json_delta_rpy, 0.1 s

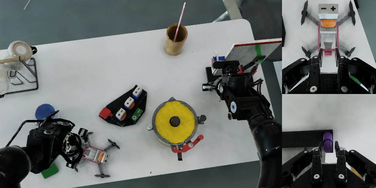R 503 -324 54, 36 -3 -93, 10 100 0, 32. L 314 204 100, -5 -8 -100, -89 45 1, 29. Camera 184 16 1219, 27 -4 -96, -14 -99 0

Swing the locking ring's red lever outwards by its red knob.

{"right": {"position": {"x": -0.5, "y": 0.0, "z": 0.1}, "grip": 0.41}, "left": {"position": {"x": -0.7, "y": -3.3, "z": 13.6}, "rotation": {"roll": 0.0, "pitch": -0.3, "yaw": -1.2}, "grip": 0.41}}
